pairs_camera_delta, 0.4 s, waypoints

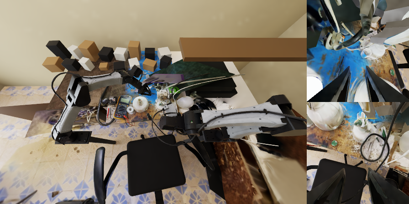R 92 104 571, -22 0 98, 91 -37 20, 47. L -29 -71 706, 74 49 46, 4 65 -76, 33. Camera 657, 1 -45 -89

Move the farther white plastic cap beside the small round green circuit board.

R: position x=+0 y=+0 z=+0 rotation rx=+0.0 ry=+0.0 rz=-0.1 grip=+1 | L: position x=+33 y=+20 z=-16 rotation rx=+4.5 ry=+8.3 rz=+6.2 grip=+1
